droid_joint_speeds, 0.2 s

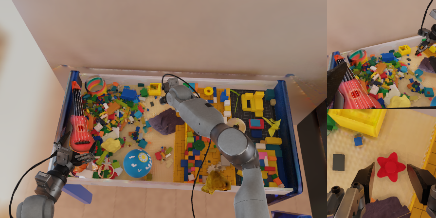R joints 18 92 -91 34 128 -36 17, 731 36 19, 39 13 -91, 32 -95 0, 45. L joints 98 -62 -70 -133 -38 33 26, 423 332 300, 92 -25 -30, -27 -96 0, 100. Camera 68 43 1283, 44 1 -90, 5 -100 2

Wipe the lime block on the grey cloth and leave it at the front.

[0.11, -0.09, 0.04, 0.20, 0.06, -0.02, 0.10, 0.55, 0.00, 0.00, 0.00, 0.00, 0.00, 0.00, 0.00, 0.00]
